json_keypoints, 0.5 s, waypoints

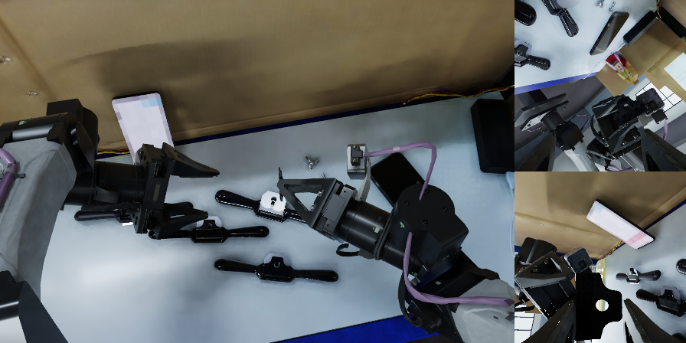R 323 -37 191, 68 71 -19, 9 -34 -93, 31. L 342 80 186, -8 -89 -46, 65 -39 65, 58. Camera 112 50 739, 41 -8 -91, -19 -98 0
{"right": {"points": [241.1, -122.2, 213.7, 320.3, -28.6, 214.2, 325.0, -45.9, 166.9]}, "left": {"points": [351.5, 186.0, 241.0, 367.5, 64.4, 211.2, 316.3, 95.2, 160.7]}}

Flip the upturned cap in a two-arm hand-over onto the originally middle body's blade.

{"right": {"points": [242.6, -119.5, 226.5, 321.5, -26.5, 234.1, 329.2, -40.9, 191.0]}, "left": {"points": [357.2, 155.7, 243.5, 380.2, 34.9, 214.8, 310.0, 54.2, 185.1]}}
